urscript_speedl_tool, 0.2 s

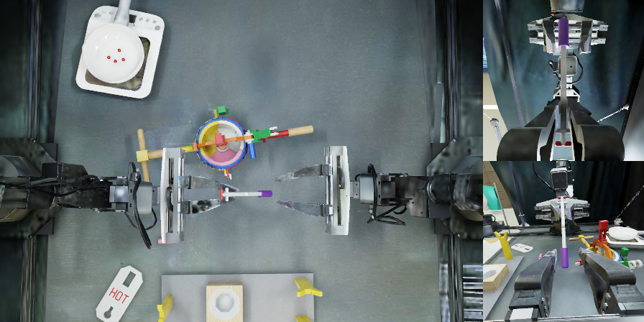R 70 703 -6, -99 -13 0, -1 1 100, 30. L -14 662 -10, 99 -11 -1, 1 0 100, 5. Camera 849, 0 100 7, 100 0 0

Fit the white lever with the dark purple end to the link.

speedl(in_tool([0.000, 0.000, 0.000, 0.00, 0.00, 0.00]), a=5) # right
rq_move(130) # right
speedl(in_tool([-0.003, 0.003, 0.001, 0.00, 0.00, 0.00]), a=5) # left
rq_move(255) # left
